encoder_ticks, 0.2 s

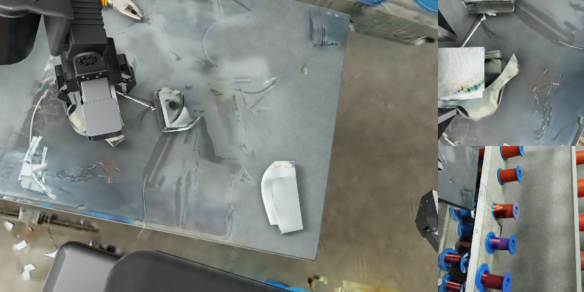R joints 24 -9 -45 -160 -28 64 33, 360 -327 238, 93 26 -26, 27 -96 -1, 107. L joints 93 121 73 -113 -8 -5 -70, 372 206 52, -7 -5 -100, -52 85 -1, 76. Camera 146 57 853, 25 -8 -97, 29 -94 15
2323,1942,1537,227,1729,2771,2426,107,3106,3423,2874,764,1960,1996,1248,76

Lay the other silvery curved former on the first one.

2323,1942,1537,227,1729,2771,2426,107,3102,3420,2877,760,1964,1997,1242,77
